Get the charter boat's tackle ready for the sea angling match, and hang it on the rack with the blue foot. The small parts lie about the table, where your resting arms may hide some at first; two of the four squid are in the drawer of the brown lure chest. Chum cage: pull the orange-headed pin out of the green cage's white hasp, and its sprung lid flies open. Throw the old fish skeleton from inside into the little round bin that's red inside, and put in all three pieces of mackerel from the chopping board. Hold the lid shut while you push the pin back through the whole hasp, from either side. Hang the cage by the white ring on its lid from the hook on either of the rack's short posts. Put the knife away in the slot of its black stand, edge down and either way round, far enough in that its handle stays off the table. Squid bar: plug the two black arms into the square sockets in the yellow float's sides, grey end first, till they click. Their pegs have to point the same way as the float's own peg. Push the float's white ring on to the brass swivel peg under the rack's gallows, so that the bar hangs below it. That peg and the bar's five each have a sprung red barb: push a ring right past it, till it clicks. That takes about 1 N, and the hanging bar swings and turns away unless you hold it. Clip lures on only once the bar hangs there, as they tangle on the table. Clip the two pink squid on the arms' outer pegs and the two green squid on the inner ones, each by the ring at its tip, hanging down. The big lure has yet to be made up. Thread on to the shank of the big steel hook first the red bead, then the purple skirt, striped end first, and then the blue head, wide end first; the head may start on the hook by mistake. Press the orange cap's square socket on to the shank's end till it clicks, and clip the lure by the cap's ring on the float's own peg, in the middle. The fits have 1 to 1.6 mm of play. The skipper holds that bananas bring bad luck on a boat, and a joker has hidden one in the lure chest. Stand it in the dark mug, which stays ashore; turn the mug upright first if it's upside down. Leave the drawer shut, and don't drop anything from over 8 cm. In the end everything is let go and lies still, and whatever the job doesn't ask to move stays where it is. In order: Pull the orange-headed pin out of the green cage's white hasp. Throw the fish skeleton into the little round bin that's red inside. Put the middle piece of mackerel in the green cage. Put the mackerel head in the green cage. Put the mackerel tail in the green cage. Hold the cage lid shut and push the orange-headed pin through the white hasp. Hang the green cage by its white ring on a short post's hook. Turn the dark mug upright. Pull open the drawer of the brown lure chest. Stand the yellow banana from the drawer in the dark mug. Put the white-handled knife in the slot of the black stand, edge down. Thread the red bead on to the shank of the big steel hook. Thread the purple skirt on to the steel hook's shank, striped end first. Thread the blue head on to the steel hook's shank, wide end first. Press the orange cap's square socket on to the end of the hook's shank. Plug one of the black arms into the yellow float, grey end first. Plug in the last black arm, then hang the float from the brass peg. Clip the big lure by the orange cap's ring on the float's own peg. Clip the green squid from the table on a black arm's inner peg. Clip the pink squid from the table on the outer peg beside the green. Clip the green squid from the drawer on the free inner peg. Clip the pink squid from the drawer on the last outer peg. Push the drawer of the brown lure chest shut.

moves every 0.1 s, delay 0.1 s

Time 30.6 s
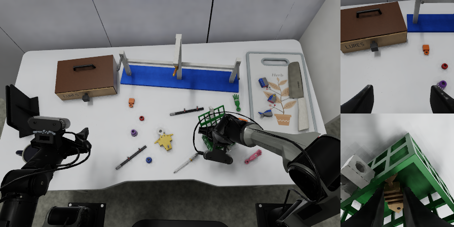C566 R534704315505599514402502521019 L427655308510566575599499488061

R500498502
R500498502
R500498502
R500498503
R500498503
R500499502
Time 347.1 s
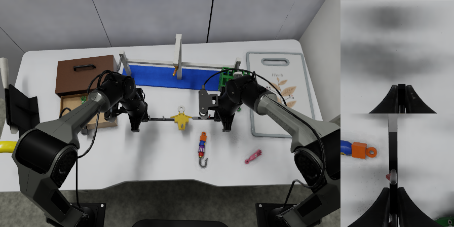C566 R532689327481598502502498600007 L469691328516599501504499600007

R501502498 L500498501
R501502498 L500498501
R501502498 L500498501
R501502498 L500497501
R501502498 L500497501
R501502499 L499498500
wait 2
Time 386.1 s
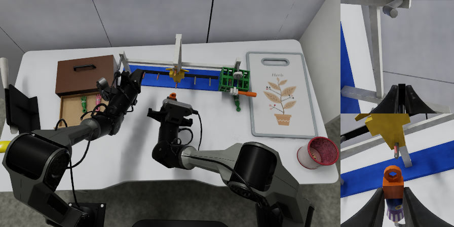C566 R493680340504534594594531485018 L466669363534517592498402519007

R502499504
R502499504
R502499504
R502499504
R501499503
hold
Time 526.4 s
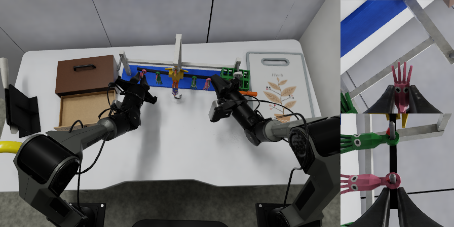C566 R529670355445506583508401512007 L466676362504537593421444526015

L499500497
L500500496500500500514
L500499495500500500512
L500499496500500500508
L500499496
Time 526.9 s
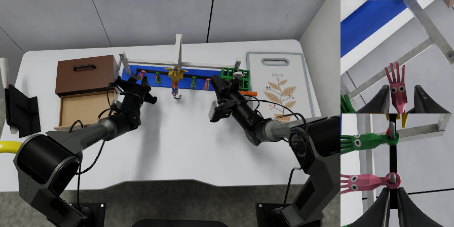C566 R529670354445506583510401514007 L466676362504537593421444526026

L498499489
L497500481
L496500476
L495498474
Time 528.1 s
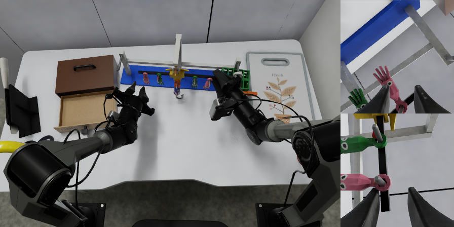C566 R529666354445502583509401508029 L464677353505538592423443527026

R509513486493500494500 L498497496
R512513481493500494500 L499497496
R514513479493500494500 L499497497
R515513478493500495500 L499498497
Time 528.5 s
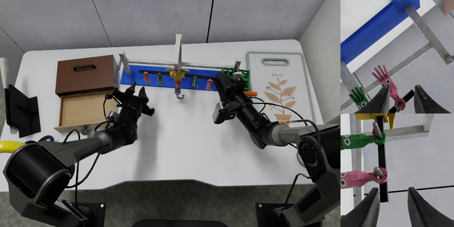C566 R532665350445504584508401510029 L464677352505537593422443527026

R512512481494500495500 L499498498
R510511485494500496500 L499498498
R506510490495499496500 L499498498
R503510494495499497500 L499498498
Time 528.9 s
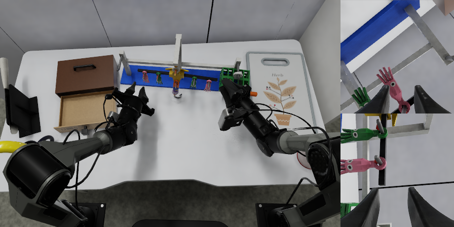C566 R536665345446506584506401511029 L464677352505537593422443527026

R502511496495499497500 L499498498
R501512497495500497500 L499499498
R502512497495500497500
R501512497495500497500
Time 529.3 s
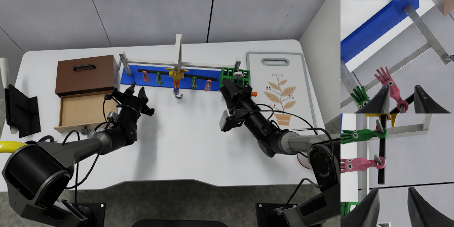C566 R536665345445506583506401511029 L464676352504537593421444526026

R501512497495500497500
R501512497495500497500
R501512497495500497500
R501512497495500497500
R501512497495500497500
R501512497495500497500
R501512497495500497500
R501511497495500497500
R501510498496500497500
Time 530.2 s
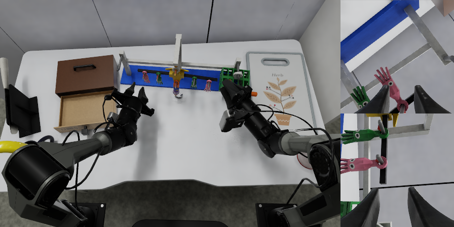C566 R536665344445507583506401512029 L464676352504537593421444526026

R501510499496500497500
R501510499496500497500
R501510499496500497500
R501510500496500497500
R501509500496500497500
R501509500496500497500
R501510500496500497500
R501510500496500497500
R501510500496500497500
R501510500496500497500
R501510500496500497500 L493503488499504507474
R501510500496501497500 L485506476499508514474
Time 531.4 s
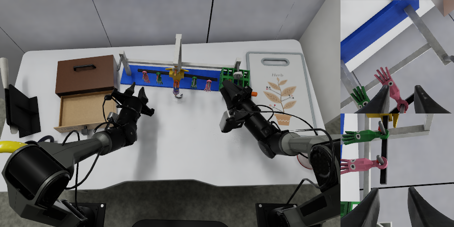C566 R536665344445507583505401512029 L464676351504537593422444526019

R502510500496501497500 L475512461498514525489
R502510500496501497500 L469515453498518533500
R501510500496500498500 L468517454496522538500
R501510500496500498500 L469518458494524541500
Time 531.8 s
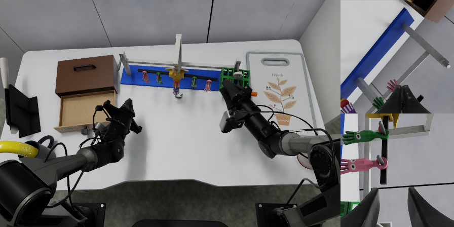C566 R536665344445507583505401512029 L453680336508542590448424540000

R501509500496501498500 L473520466491527544500
R501509500496501498500 L475521471489530546500
R501510500496501498500 L476523474487531547500
R501510500496500498500 L476524475486531547500
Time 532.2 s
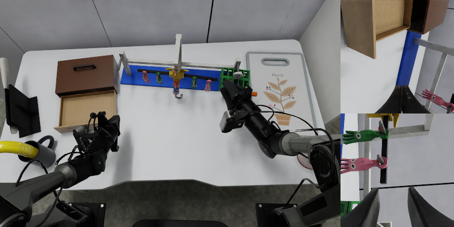C566 R536665344445507583505401512029 L444685326511556582503417556000

R500509500496500498500 L476523476487529545500
R501509500496500498500 L483517482490521531500
R501509500496501498500 L483516483490519529500
R501509500496501498500 L488512487492514521500
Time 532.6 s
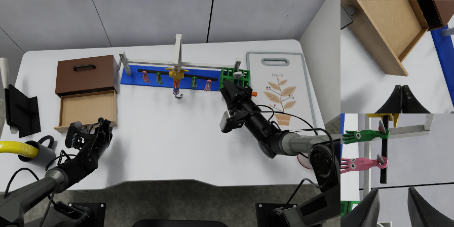C566 R536665344445507583505401512029 L438690320506568573550435557000

R501509500496501498500 L483515484491519529500
R500509500496500498500 L479518481489524536500
R500510500496500498500 L475519490494528541500
R500510500496500498500 L474519500500530541500
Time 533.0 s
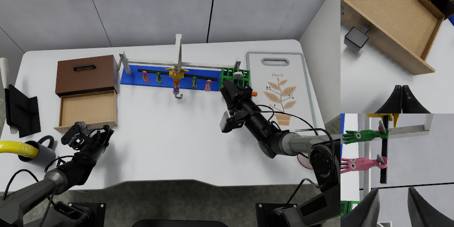C566 R536665344445507583505401512029 L433694316498574567576458549000

R501509500496501498500 L478517515507530536500
R501509500496501498500 L482514526512530532500
R501509500496501498500 L490509530511522520500
R500509500496500498500 L496505530508514511500
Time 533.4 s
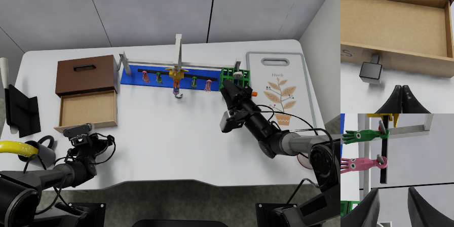C566 R536665344445507583505401512029 L425699320490567573598494519000

R500510500496500498500 L497503532503507504500
R500509500496501498500 L497501537501503501500
R501509500496501498500 L496501543
R501509500496501498500 L496501547
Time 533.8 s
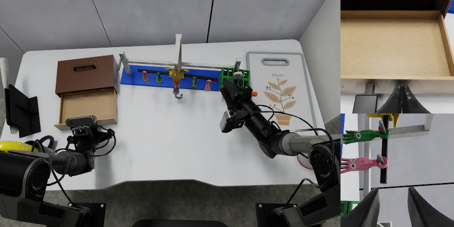C566 R536665344445507583505401512029 L423700332493563577599498511000

R501510500496500498500 L496501549
R500510500496500498500 L495502550
R500509500496500498500 L495502547
R501509500496501498500 L495502543
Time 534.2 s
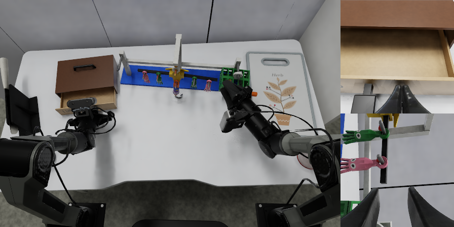C566 R536665344445507583505401512029 L422699348493563577599498511000

R501509500496501498500 L496503534
R501509500496501498500 L496503528499501502500
R500510500496500498500 L496503522
R500510500496500498500 L496503518
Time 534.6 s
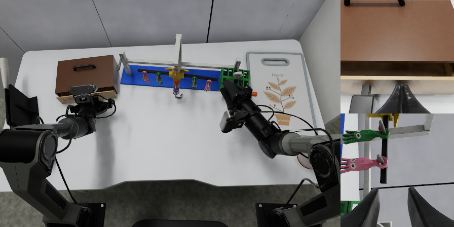C566 R536665344445507583505401512029 L422699358494563578600499509000

R500509500496500498500 L496503512
R501509500496501498500 L497503507
R501509500496501498500 L498504496
R501510500496501498500 L499503488
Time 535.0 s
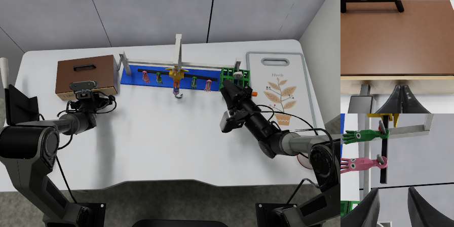C566 R536665344445507583505401512029 L421700360494563577600499509000

R500510500496500498500 L499504485
R501509500496500498500 L499501486
R500509500496500498500 L500499493
R501509500496501498500 L501498498
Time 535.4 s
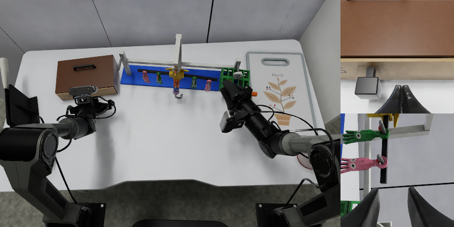C566 R536665344445507583505401512029 L420701355492564576599500510000

R501509500496501498500 L501499500
R501509500496501498500
R500510500496500498500
R501510500496500498500
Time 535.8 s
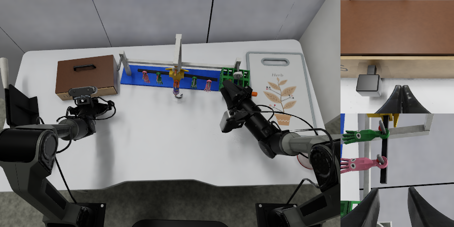C566 R536665344445507583505401512029 L421701355492564577599500510000

R500509500496500498500
R501509500496501498500
R501509500496501498500
R501509500496501498500
R500510500496500498500
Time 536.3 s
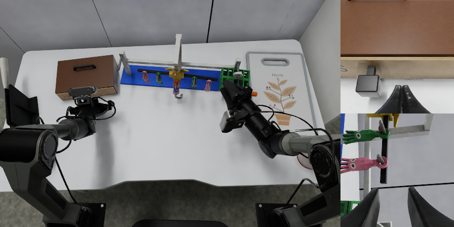C566 R536665344445507583505401512029 L421701355493564577600500510000

R500509500496500498500
R501509500496500498500
R501510500496501498500
R501509500496501498500
R501509500496501498500
R500510500496500498500
R501509500496500498500
R500509500496500498500
R501509500496501498500
R501509500496501498500
R501509500496501498500
R500509500496500498500
R500509500496500498500
R500509500496500498500
R512507504493506498530 L504487497500502498500
R523505509491512499530 L508475493500504497500
R540504511484519502516 L513460485500506495540
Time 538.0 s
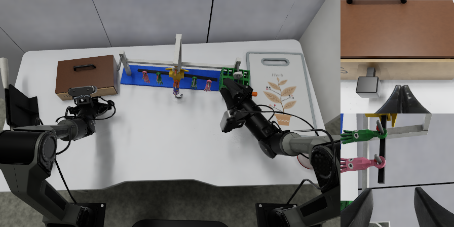C566 R537663345447506585506401511057 L422696355495562578600498508000

R553505513479525505500 L515452479498508494540
R558504506474527512500 L514450471497508495540
R557503499471528517500 L513452466497509496528
R551502488470527525500 L511456459496509498514
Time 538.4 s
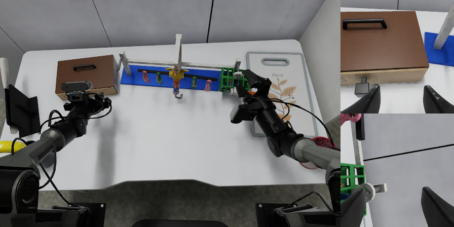C566 R554659347470518594522406525059 L428678347506561579600492498056

R546502478469526530500 L510459455496509499500
R539503467469525534500 L509464449496510500500
R534504460469525537500 L509468446497510500500
R529505452471526538500 L504475442496508503500
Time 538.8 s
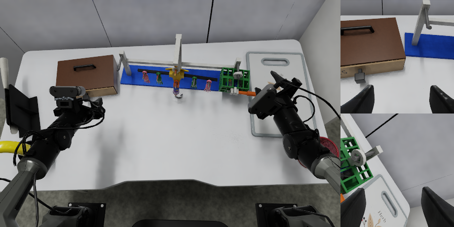C566 R567655338487535593560429536059 L431662331515562577599491487060

R527506446472527538500 L500479440496506504500
R521508438473528537500 L491488447495501505500
R517509433474529537500 L485496455494497506500
R510512439476525531500 L485500468495495505500
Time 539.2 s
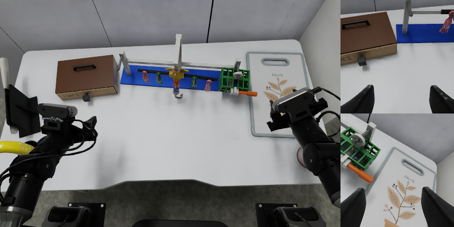C566 R574653321496552586593470523059 L431655314516564575598496483060

R505514446478520525500 L486502478496495504500
R500513459482513518500 L490502488497496503500
R498511468485508514500 L495503494498498501500
R496508478489504509500 L497502497
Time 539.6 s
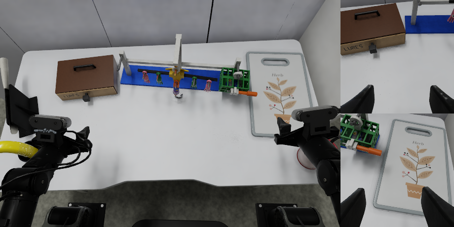C566 R576654309498562578600494507059 L427655309510565575599500487060

R496507485492501505500 L498502498
R496506489493500502500 L499502499
R497506491493499501500 L499502499
R497507491493499501500 L500502499
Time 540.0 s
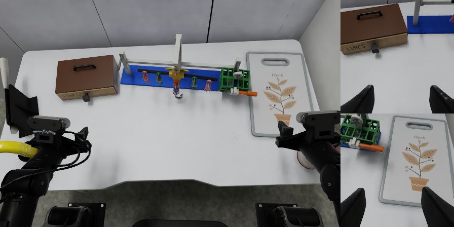C566 R575653307497562578600499505059 L427655309510565575599500488060

R498507491493499500500 L500502498
R497507491493498500500 L500502499
R497507491493498500500 L499502499
R497507491493498500500 L499502499
R497507491493498500500 L500502499
R497507491493498500500
R497507491493498500500
R497507491493498500500
R497507491493498500500
R498507492494499500500
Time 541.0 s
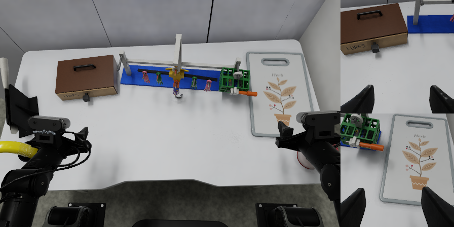C566 R575654306497564577600498506059 L427655308509565575599500488060

R498505494496499501500
R499503497
R499502498
R499502498
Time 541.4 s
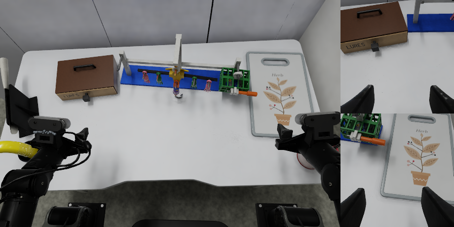C566 R575654305496566575600498507059 L427655308509566575599500488060

R500502498
R500502498
R500502498
R500502498
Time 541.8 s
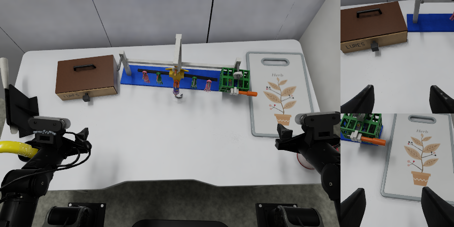C566 R575654305496566575600498507059 L427655308510566575599499488060

R500502498
R500502498
R500502498
R500502498
R500502498
R500502498
R500502498
R500502498
R500502498
R500502498
R500502499
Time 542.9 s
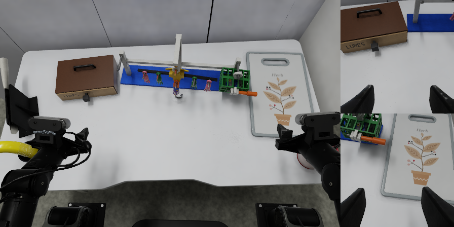C566 R575655305496566575600498507059 L427655308510566575599499488060

R499502499
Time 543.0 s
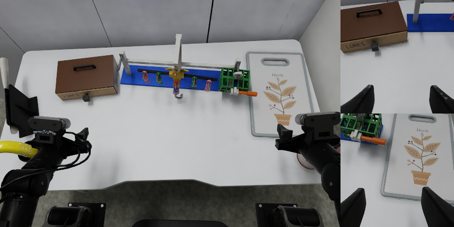C566 R575655305496566575600498507059 L427655308510566575599499488060

done
